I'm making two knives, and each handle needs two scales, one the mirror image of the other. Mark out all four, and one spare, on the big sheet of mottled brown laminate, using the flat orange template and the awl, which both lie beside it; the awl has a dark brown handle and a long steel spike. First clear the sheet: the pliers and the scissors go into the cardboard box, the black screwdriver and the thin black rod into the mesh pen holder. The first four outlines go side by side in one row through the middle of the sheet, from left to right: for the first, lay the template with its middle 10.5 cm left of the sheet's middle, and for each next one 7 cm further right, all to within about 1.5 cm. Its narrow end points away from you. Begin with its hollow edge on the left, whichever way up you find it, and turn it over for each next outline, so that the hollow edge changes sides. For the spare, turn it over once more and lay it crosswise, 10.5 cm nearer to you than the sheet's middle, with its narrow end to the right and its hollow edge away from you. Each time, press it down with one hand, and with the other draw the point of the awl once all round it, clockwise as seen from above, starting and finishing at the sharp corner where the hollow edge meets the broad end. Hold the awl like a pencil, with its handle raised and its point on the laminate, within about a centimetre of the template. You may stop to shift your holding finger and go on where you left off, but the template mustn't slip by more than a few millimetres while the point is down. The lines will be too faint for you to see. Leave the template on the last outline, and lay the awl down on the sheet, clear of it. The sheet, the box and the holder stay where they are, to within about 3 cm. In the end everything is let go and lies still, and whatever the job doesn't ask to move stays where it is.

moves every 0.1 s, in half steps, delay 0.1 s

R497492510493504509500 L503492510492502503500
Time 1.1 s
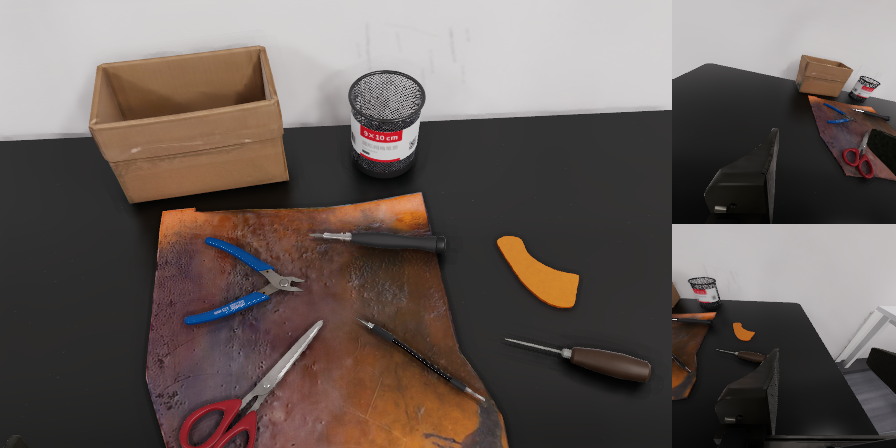C552 R591607290516533593598486488100 L432610285498534594598481508100

R495484520487506519500 L505484523483504506500
R488462543481512538500 L516468548470512510495
R481442564479518552500 L527452570462518511495
R475438585478526562494 L549458591456526514494
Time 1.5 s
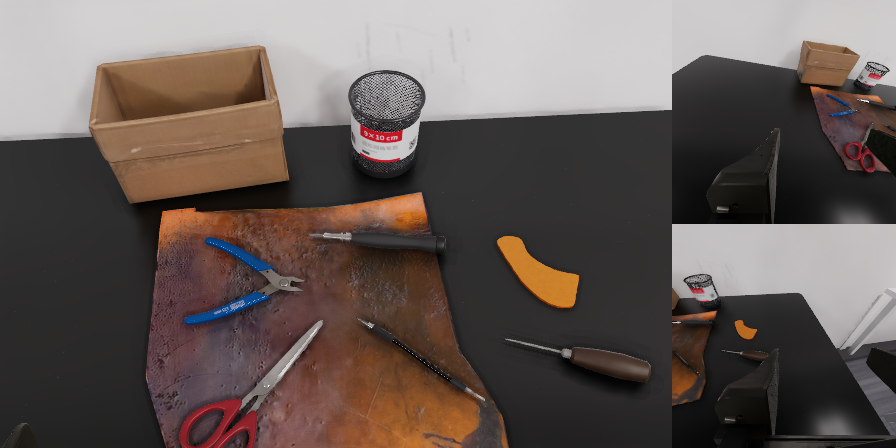C552 R590604294514547587599501484100 L433608290501550587599487506096

R471442599477530566494 L561470601452532516500
R464460606475534567495 L576496599447534519495
R459474610471536565500 L584512596445536521500
R449490610470536563500 L600530584447540519494
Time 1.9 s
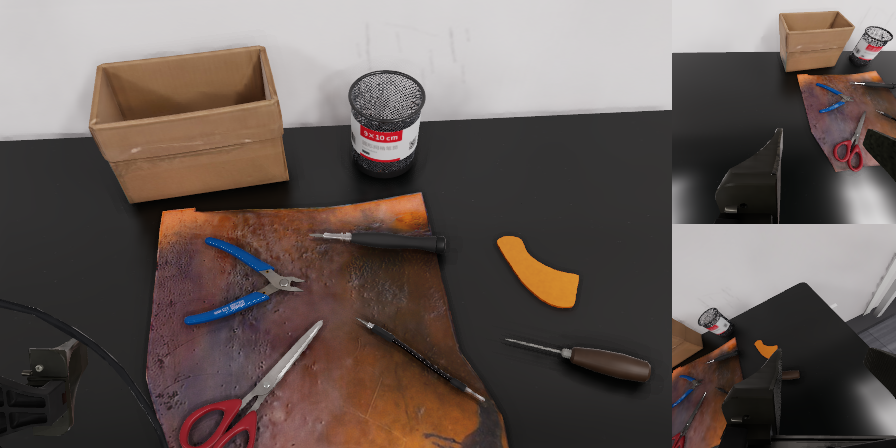C552 R585596311508563577587533464093 L444605306509573568599497490090

R439500611468536562500 L607542577447542521500
R429514610466536560495 L615556560449542521495
R421524607464538558495 L621562548449542521500
R411538597463538554495 L621574530451542522495
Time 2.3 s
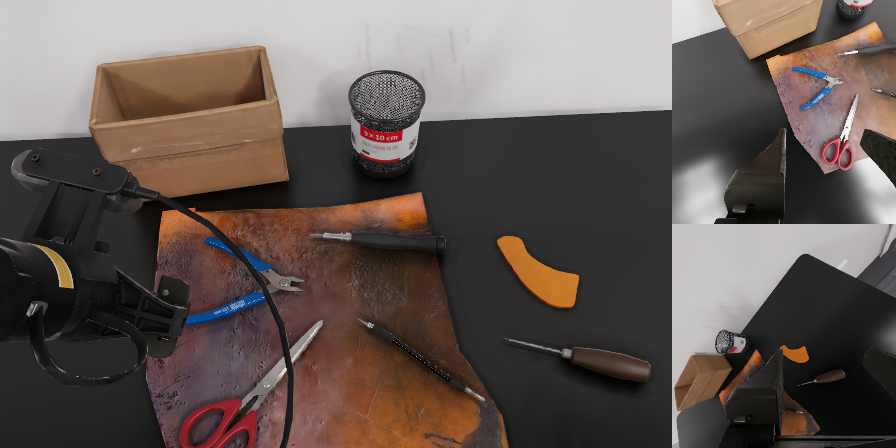C552 R572599331497580560560550437088 L464615319511592537593504464082

R403544590461538551500 L623582518451542522500
R395554581459538549500 L615586501453540520495
R388560572458536547500 L606586490455538520500
R383568559456536543495 L577574484464530515500
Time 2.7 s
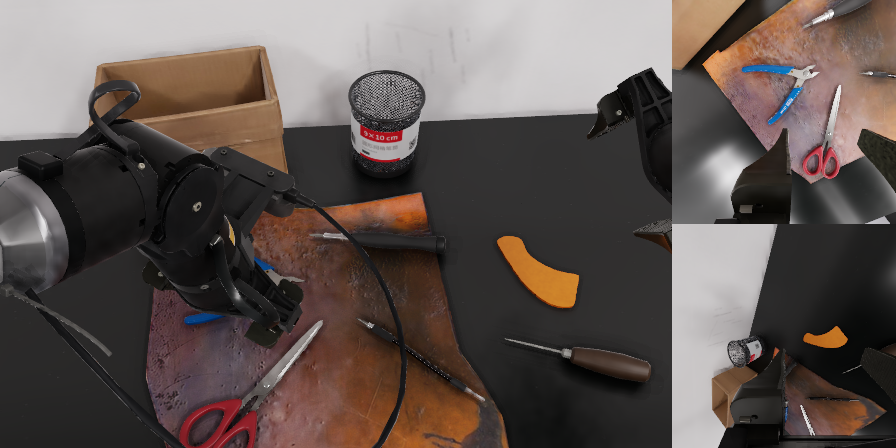C552 R557606344487588545534547419086 L480628321505599513584503445077

R379572549454534540495 L553560483470522512500
R376578536451534536495 L526534487483512508500
R376582526449534534500 L513512492492506503500
R382582511448534529500 L507502493
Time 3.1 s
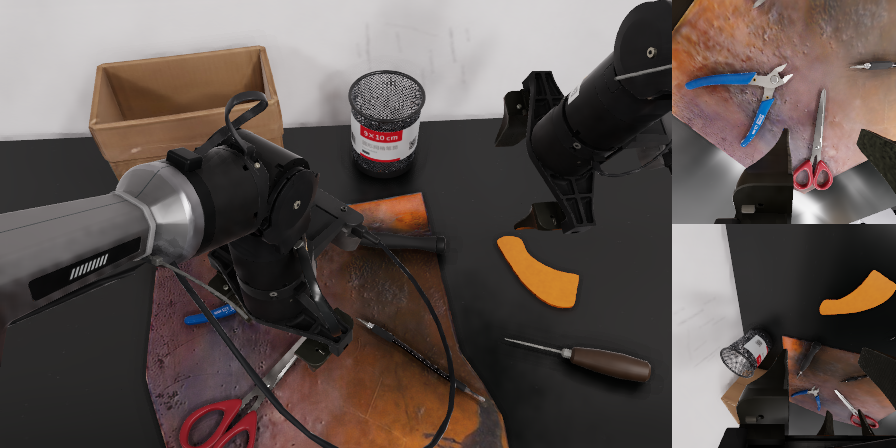C552 R537619352475593526510529405079 L486635320500600501578501438077

R391580500450532528500 L506498497
R420564494457526521500 L506498497
R445552491464522513500 L506498497
R473528492479514507500 L506500497
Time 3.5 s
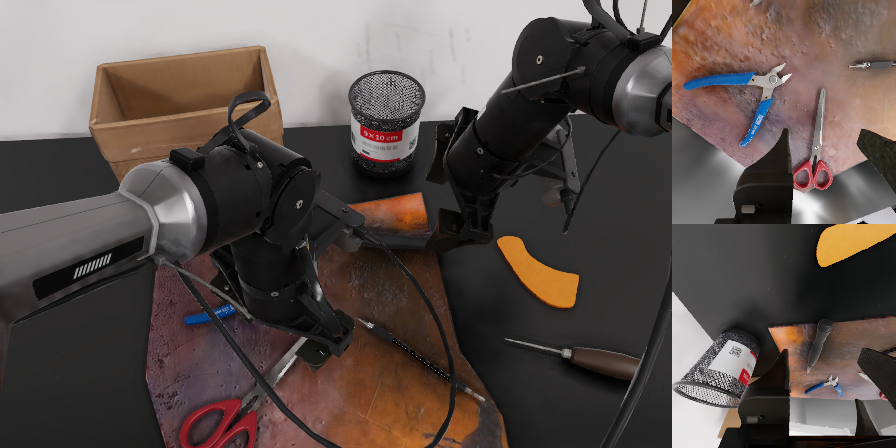C552 R523631353466594508491505401079 L486635320501600501578500438077

R487512494490506503500 L504500497
R493502495
R494500497
R497500496
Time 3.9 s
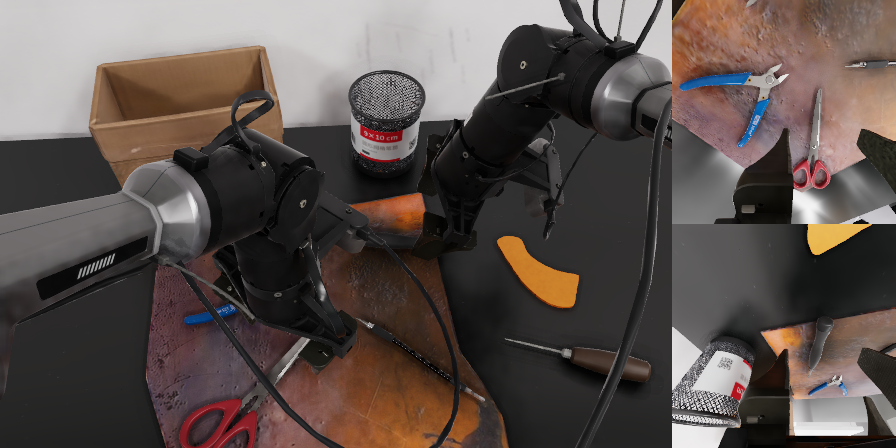C552 R522633352465594506488502401079 L486635319501600500578500437077

R497500496
R497500496
hold
hold
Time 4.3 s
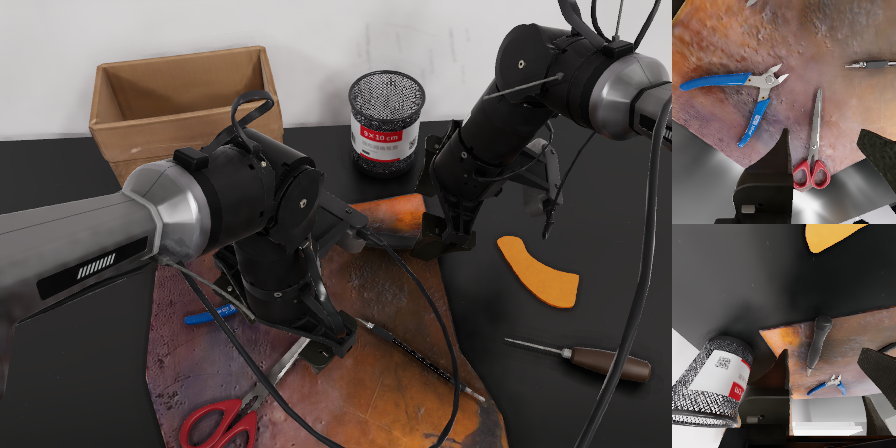C552 R521633352465594505489501401079 L486635319501600500578500437077

hold
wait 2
L499520496500498500494
L497540492500496500494
L495550489498496500489
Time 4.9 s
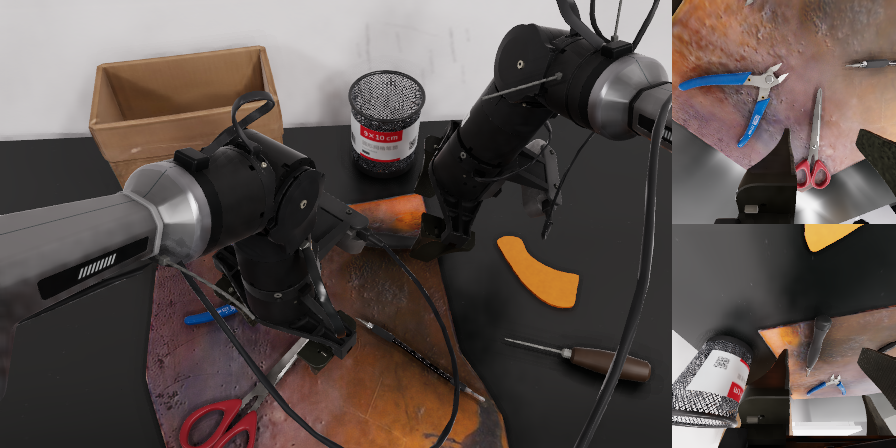C552 R521633352465594505489501401079 L486637318500600500578500437072

L497552492500496500489
L501548496500496500489
L502546500502496498489
L500534502502498498489
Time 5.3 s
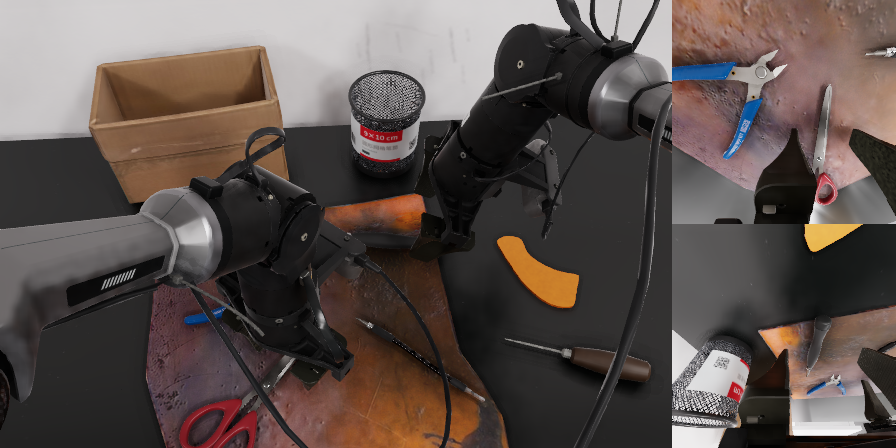C552 R521633352465594505489501401079 L486644317500600499578499438055

L498528500502498500489
L496520497500498500489
L495514495500498502489
L493514495498498502489
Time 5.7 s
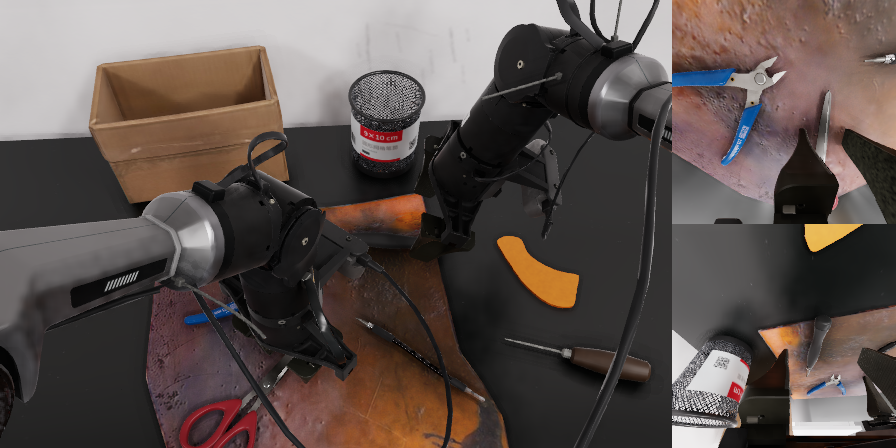C552 R521633352465594505489501401079 L487644318501600501578499438039

L493514493498498502489
L493516493498498502489
L493516493498498502489
L495516493498498502489
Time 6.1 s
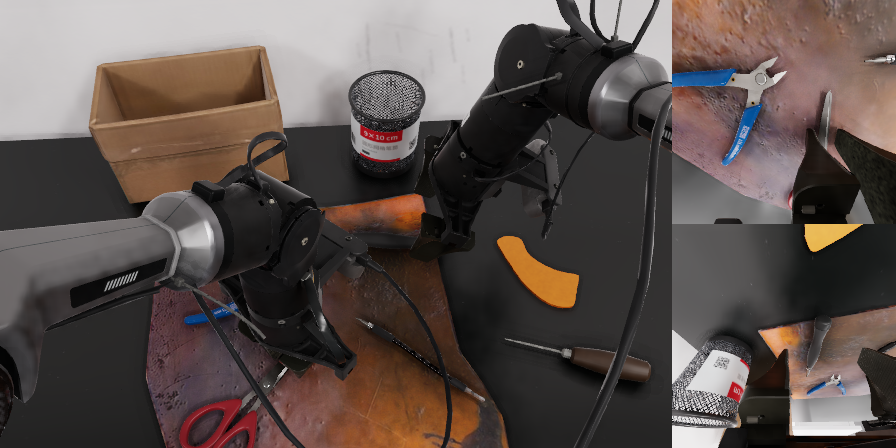C552 R521633352465594505489501401079 L487644318501600501578500438023

L495514493498498502489
L495514493498498502490
L495514493498498502492
L497514492496498501494
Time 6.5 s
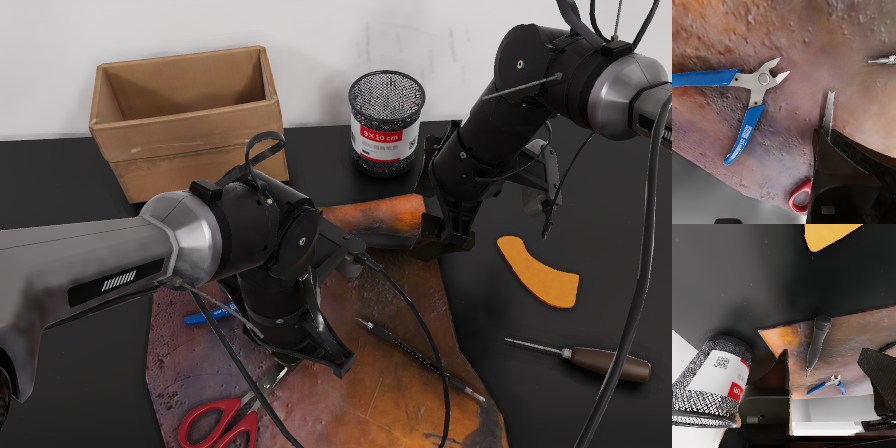C552 R521633352465594505489501401079 L486644319501600502579500438010

L497512492496500501495
L497512492496500501495
L497514492496500501504
L497512492
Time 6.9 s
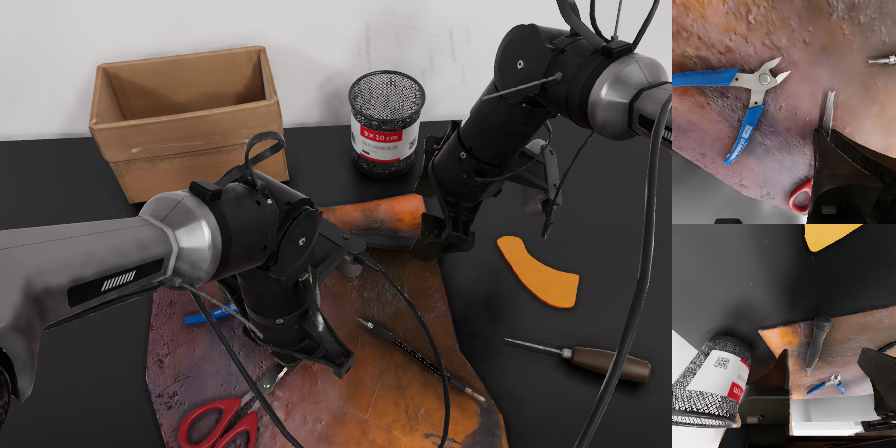C552 R521633352465594505489501401079 L486644319501600502579500438010

L497512492
L497514492
L497512492
L497512492
L497512492
L497512492
L497512492
L497514492
R498520500500502500471 L497494492
R494538497500502500471 L497474492
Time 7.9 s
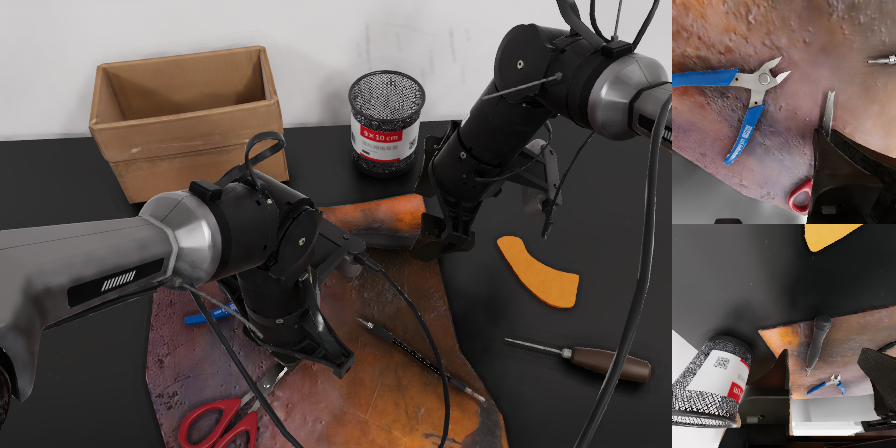C552 R521633352465594505489501401066 L486644319501600502579500438010

R495548495498502500474 L497462490
R494550497500502500489 L499450492
R498548500500502500495 L504450503
R500546502 L507456509506500497500
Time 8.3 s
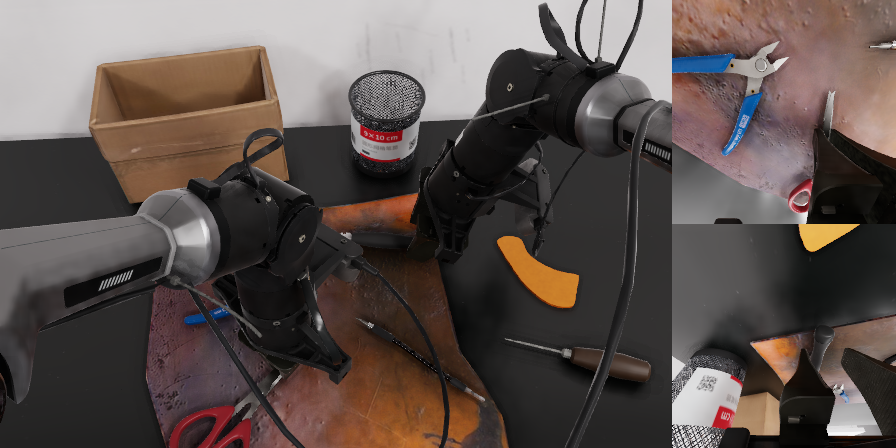C552 R520640351465594503487499401041 L485641316499600497579499438010

R500534502 L507468509506500497500
R500524502 L505472509
R502516498 L505474509
R503508496 L505474509
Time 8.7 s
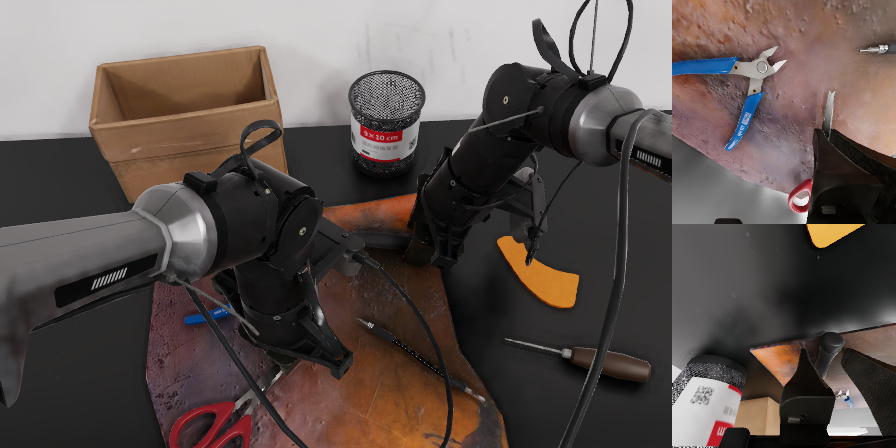C552 R520642351465593505487500401041 L485640316500600498579499438010

R503508496500498498460 L503478508
R503510496500498498460 L503486506
R503510494500498498475 L499494504
R505510495500498498485 L500498502
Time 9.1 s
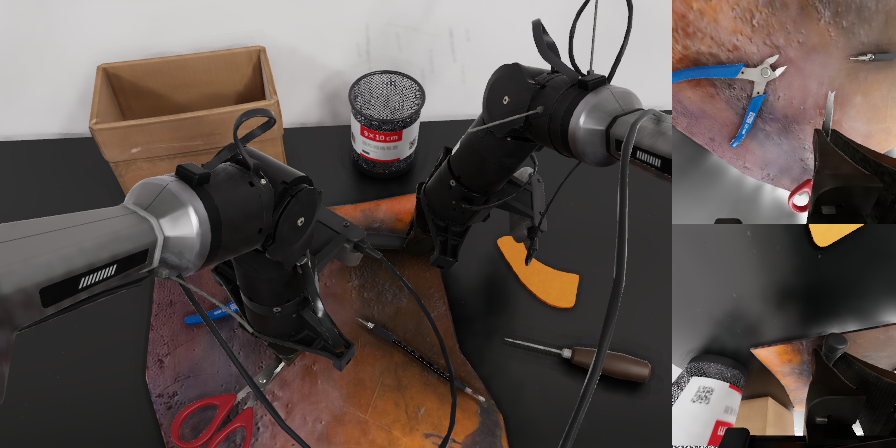C552 R520642352464593505486500401016 L486637317501600500579499439010

R505510495500498498486
R505510495498498498486
R503510494
R503510494
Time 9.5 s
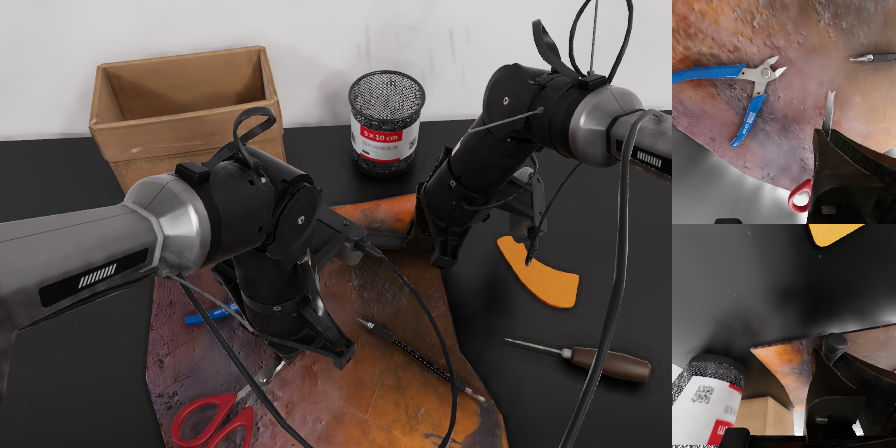C552 R520642351464593505487501401016 L486637317501600500579499439010

R503508496
R503508496
R503508496
R503508496
R503508496
R503506496
R503508496
R503508496
R503508496 L497490506508514503500
R503508496 L494480513515530508500
R503508496 L490472529525546511500
R503508496 L486468543530556516500
R503508496 L482462562538566521500
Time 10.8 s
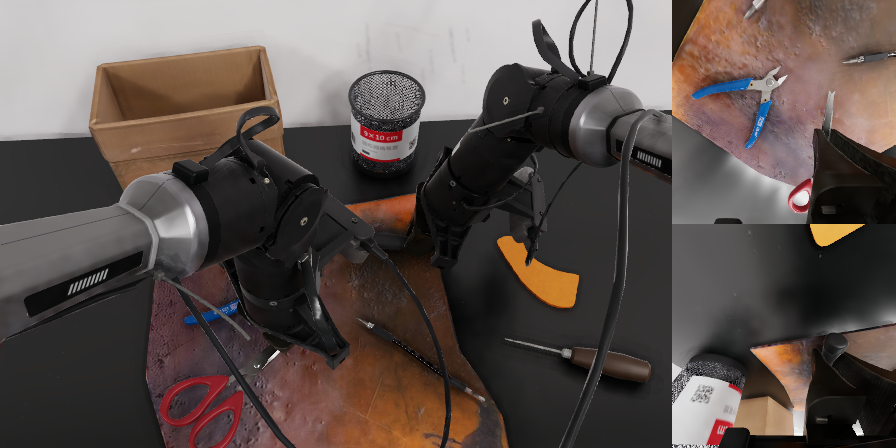C552 R520642351464593505487501401016 L485632322496599513563512423010

R503506496 L480456576543572524500
R503508496 L479448586545576528500
R503508496 L480442590544576532500
R503508496 L482438592543574538500
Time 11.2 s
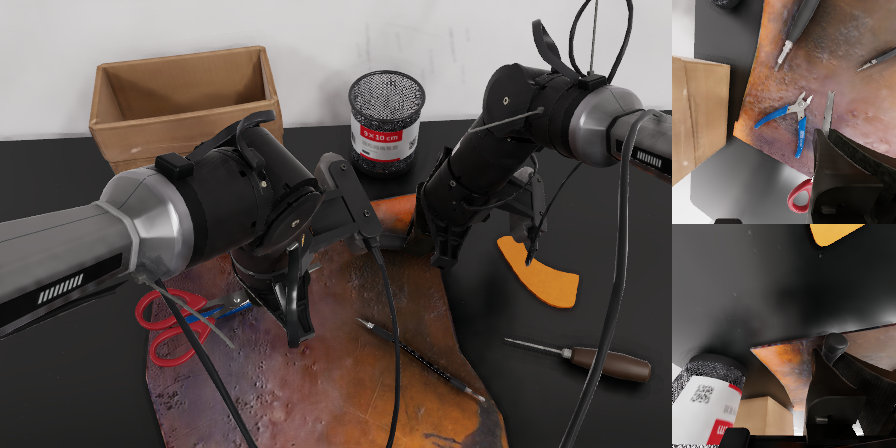C552 R520642351464593505487501401016 L482625334492594534530535411010

R503508496 L484432595545574540500
R503508496 L487424597545572542500
R503508496 L489420595545570544500
R503508496 L492416590544568548500
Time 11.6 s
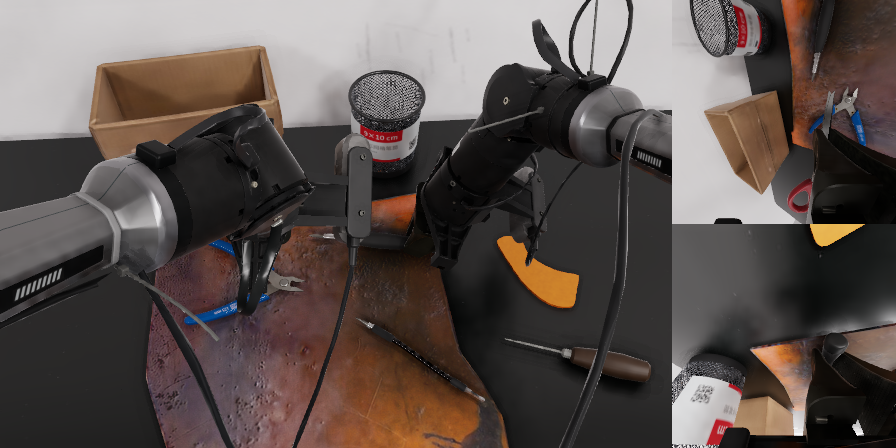C552 R520642351464593505487501401016 L480615348491581557484556419010

R503508496 L493416586542568552500
R503508496 L496414580541566556500
R503506496 L498412574541564558500
R503506496 L501412569540562562500
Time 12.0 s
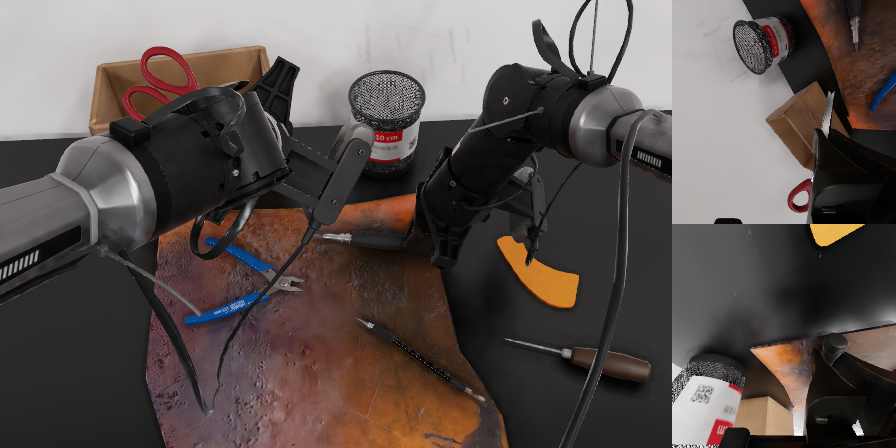C552 R520642351464593505487501401016 L480602361495565576442560445010

R503508496 L504412563540560564500
R503508496 L505414557539556568500
R503506496 L505416553537554569500
R503508496 L506420547537552571500
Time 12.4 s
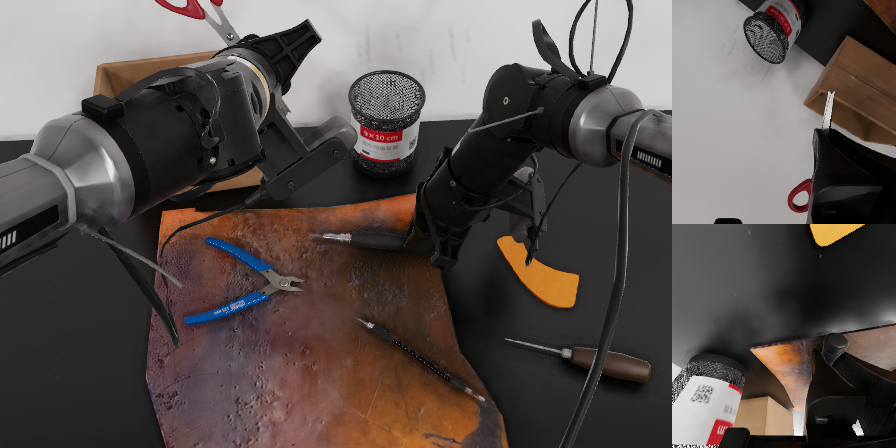C552 R520642351464593505487501401016 L481588371502546589409538483010

R503508496 L509422541536552575500
R503508496 L509430536534548577500
R503506496 L510434534534546579500
R503506496 L510440530534544581500
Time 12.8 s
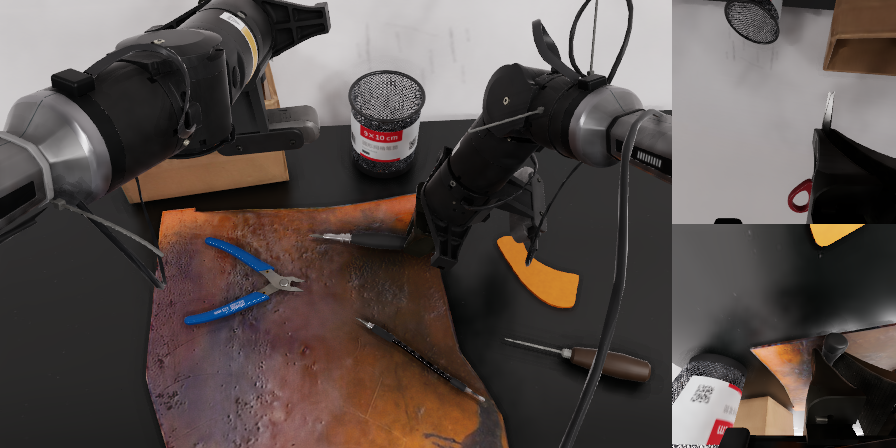C552 R520642351464593505487501401016 L483578377511533594401505510010

R503508496 L509446527533542583500
R503506496 L507456523531538585500
R503508496 L507464521531536587500
R503508496 L505474521526532580500
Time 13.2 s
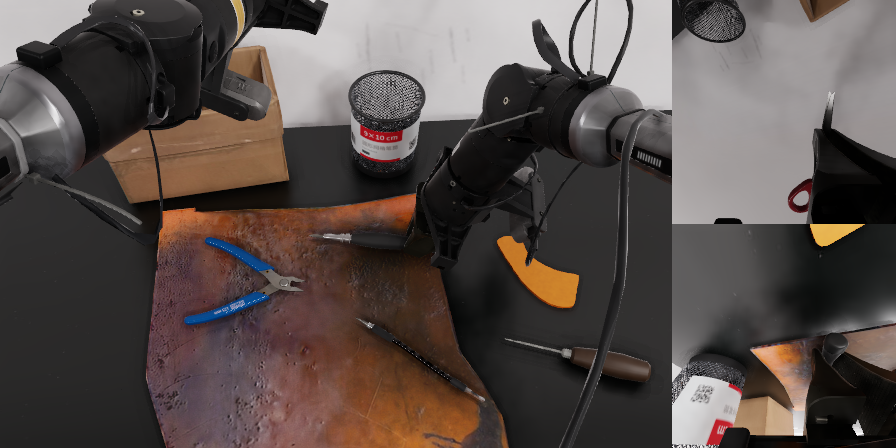C552 R520642351464593505487501401016 L485569380521522595413460529010

R503508496 L502488514515522552500
R503508496 L501500510506512529500
R503508496 L499508506502504512500
R503508496 L499508506499502506500
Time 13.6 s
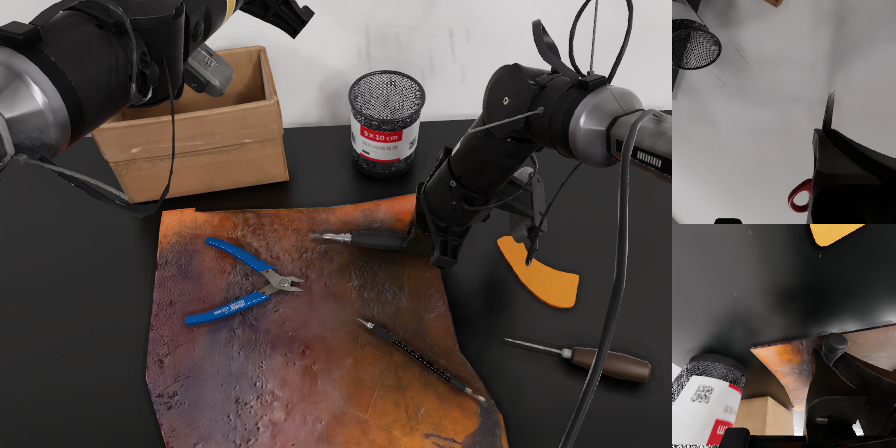C552 R520642351464593505487501401016 L486567381525521595426441533010

R503508496 L497508506
R503508496 L497506506
R503506496 L497506504
R503508496 L498504502
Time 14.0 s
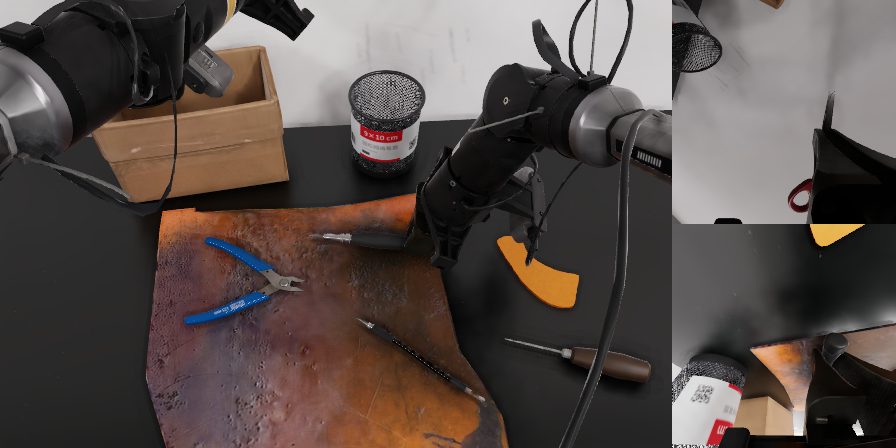C552 R520642351464593505487501401016 L486568382525521594427440533010

R503508496
R503508496
R503508496
R503488496 L493500505496494485500
R503472496 L487498508492490471500
R505448505513486494490 L474500515484480439500
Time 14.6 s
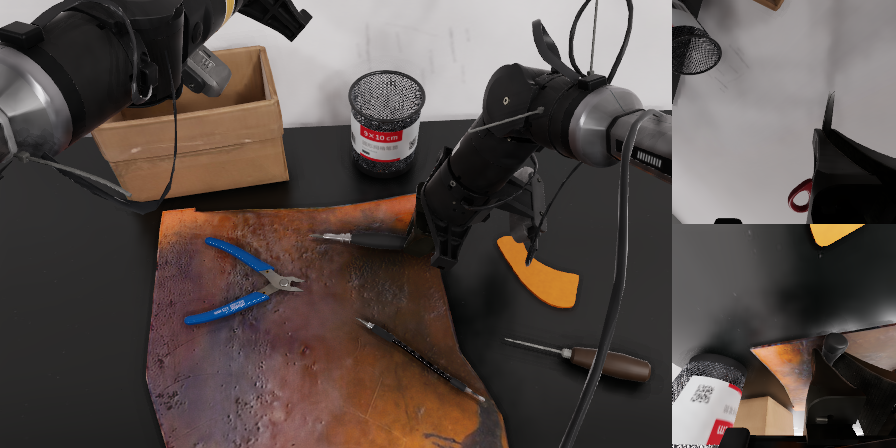C552 R520642351465593505487500401016 L485568382525521594426442533010

R506424513528472488490 L463500519479470417500
R508404533547458482490 L457502521475464398500
R510396550557450479490 L451504522472460391500
R510398562564446474490 L451506520472460387500
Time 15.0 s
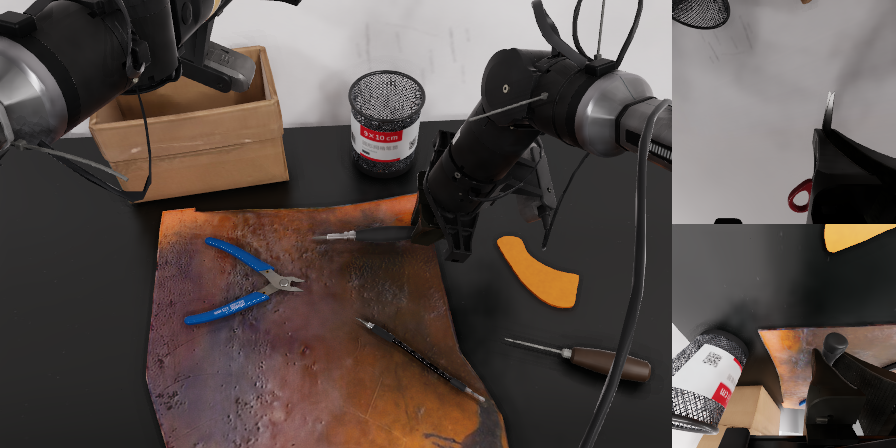C552 R522634353472595513508516402016 L480567386519522596403487522010

R509400572566446472490 L452508516473460385500
R506398575566446470490 L456510514473460383500
R504392579566446470490 L458510511475460384500
R497384580567448468490 L462512509475462384500
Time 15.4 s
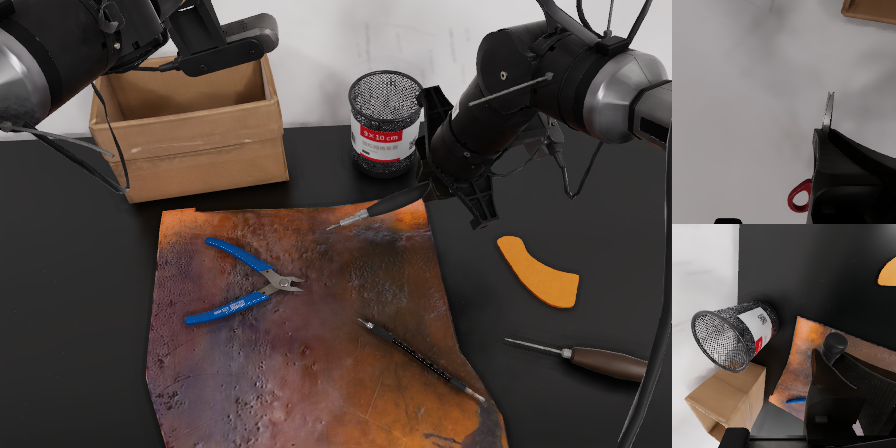C552 R524625362480592533542539418016 L471568389511527596412547497010

R496376580567448466490 L467514508475462384500
R490372579567450464490 L473514509477462384500
R488370577567450464490 L475514507475462384500
R482366574567450462490 L479514505477462384500
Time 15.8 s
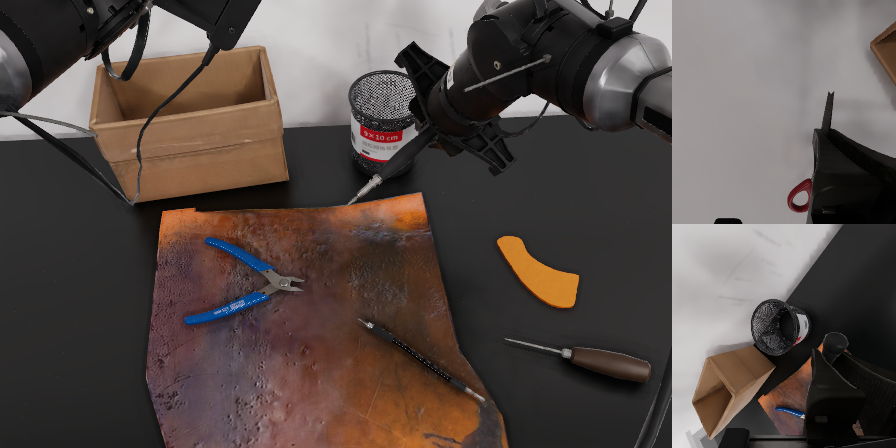C552 R523613372485583554572547448016 L465570390508533594456586474010

R480364572568450461490 L483514506477462384500
R475362569568452459490 L487512506477462382500
R471360567568454459490 L491512505477462382500
R465370564564458460490 L495510505477464382500
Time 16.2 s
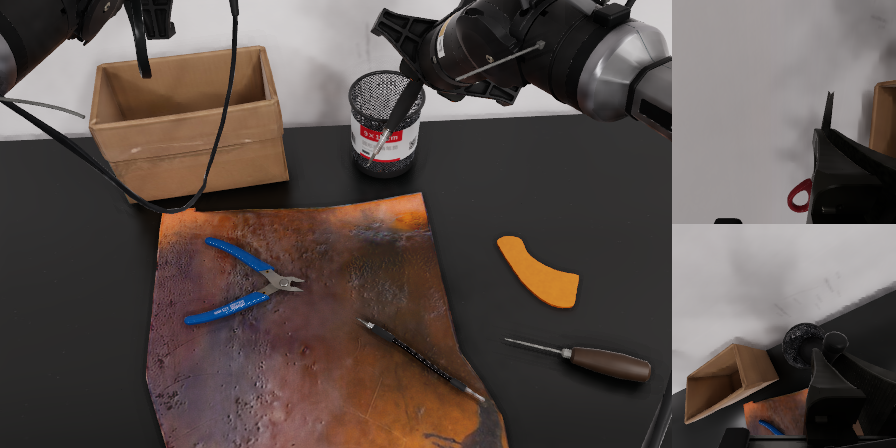C552 R520597384484564575593535490016 L461573391510539591527587459010

R463386564560460461490 L497508508477464382500
R466416556548470470490 L500506512477464382500
R471438549539478479490 L504506515477466384500
R482450532526488489490 L506504515479470396500
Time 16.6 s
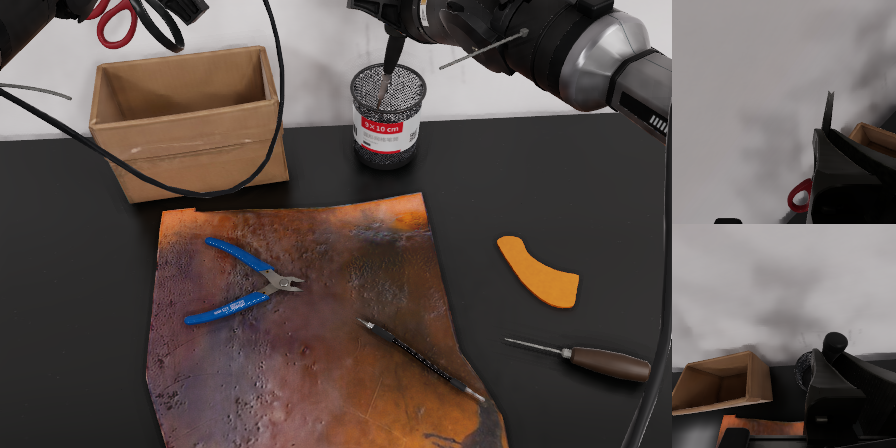C552 R516591391481552583598519510016 L461574393515542589574555461010

R489454519519494496490 L506504517482474407500
R490476513510496499490 L506504519488480426500
R488498515506498501490 L505504523492482440500
R484528518502498500490 L504502515495490463500
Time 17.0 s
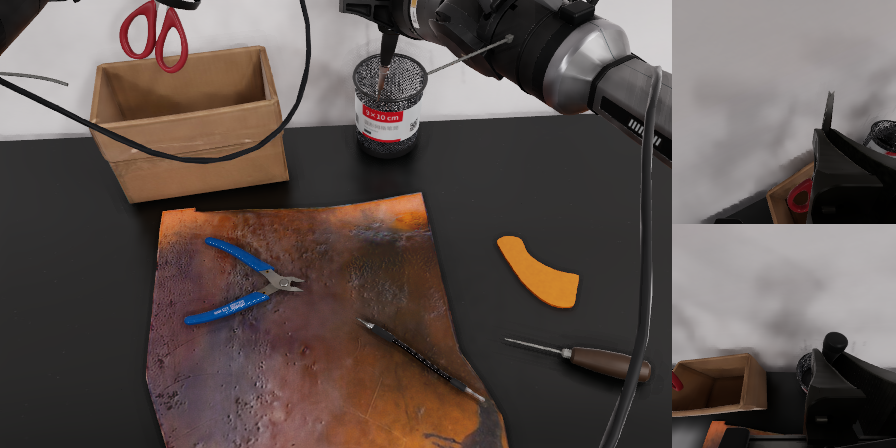C552 R514593393481551584598515513016 L461576396521542588594517470010

R481548520498498500490 L503498508497494477500
R481562520496500499490 L508516503498496488500
R481570520494500499490 L512536502495498493500
R484546518 L518568502493498495500
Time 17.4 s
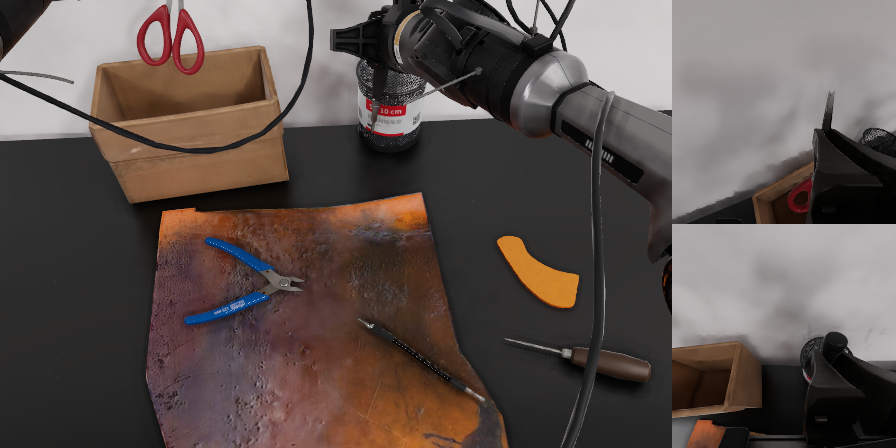C552 R511606395481556581598513514016 L461578397521543588596509473010

R491538519500502500490 L524590503490500497500
R500530518500502500490 L528600502490500497500
R506524519498502500490 L530600502490500497500
R512512516 L530596502492500497500
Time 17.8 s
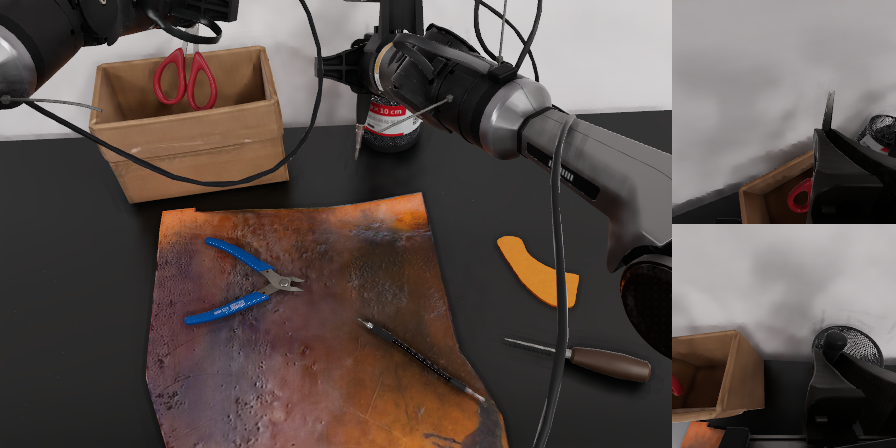C552 R507613395480557580598513515016 L463594397521549585596508472010

R516504514 L528592502493498495500
R514484514504506503524 L524576501495498495500
R510470513505504505524 L522560501495498495500
R509470511505504505518 L520544501
